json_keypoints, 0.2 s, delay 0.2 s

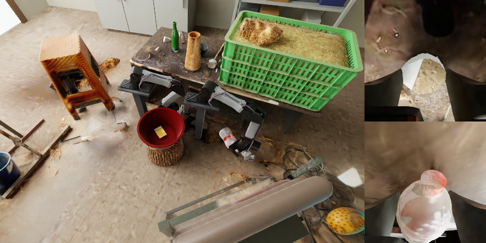R -37 -527 32, 6 8 -100, -74 67 1, 86. L 82 4 27, 25 -44 -86, -87 -50 0, 70. Camera -767 -314 1318, 55 16 -82, 27 -96 -1
{"right": {"points": [-43.6, -536.8, 151.5, 2.9, -562.7, 31.5, -76.3, -491.7, 32.7]}, "left": {"points": [51.4, 57.0, 130.2, 42.5, -18.1, 26.7, 120.6, 26.7, 26.6]}}

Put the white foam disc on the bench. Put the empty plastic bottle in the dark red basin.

{"right": {"points": [-43.9, -537.2, 152.4, -0.2, -560.8, 32.5, -73.5, -493.9, 33.7]}, "left": {"points": [49.3, 62.8, 127.2, 45.9, -6.9, 22.6, 111.4, 30.2, 22.8]}}
